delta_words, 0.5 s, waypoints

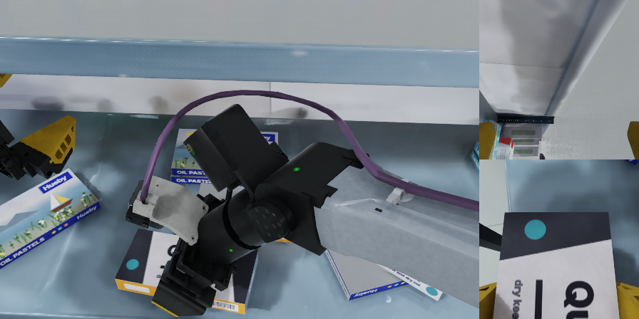R -76 504 319, -62 77 12, 22 2 97, 72. L -213 333 430, 56 -13 82, -21 -98 -1, 92. Camera 558, 0 72 70, 100 0 0

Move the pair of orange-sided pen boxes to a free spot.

R left 52 down 3 away 25 tipaway 4 ccw 8 tipleft 3 close 41 L right 0 open 1
